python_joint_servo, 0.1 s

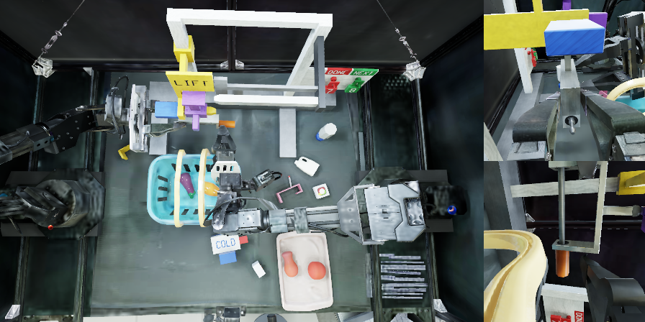R joints 5 32 -9 105 -90 28, 156 19 214, 97 -1 -24, 23 -6 97, 34. L joints 54 -5 53 -118 67 144, 193 126 238, -1 -100 1, -100 1 0, 19. Camera 1 -1 899, 14 -3 -99, 0 -100 3
right.servo_j([0.083, 0.565, -0.162, 1.828, -1.578, 0.487])
right.gripper.move(0.034)
left.servo_j([0.942, -0.084, 0.921, -2.060, 1.161, 2.520])
left.gripper.move(0.019)

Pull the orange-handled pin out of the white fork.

right.servo_j([0.056, 0.571, -0.154, 1.816, -1.562, 0.490])
left.servo_j([0.941, -0.082, 0.924, -2.059, 1.157, 2.523])
left.gripper.move(0.000)
